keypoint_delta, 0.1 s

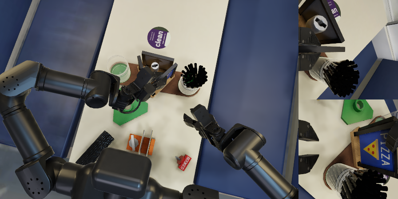R 171 1113 130, -32 85 42, 80 0 61, 29. L 48 1050 279, 54 68 50, 68 0 -73, 14. Camera 1259, -1 98 17, 100 1 0

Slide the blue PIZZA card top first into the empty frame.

R500500500496500497504500503 L500498497487502512505502490
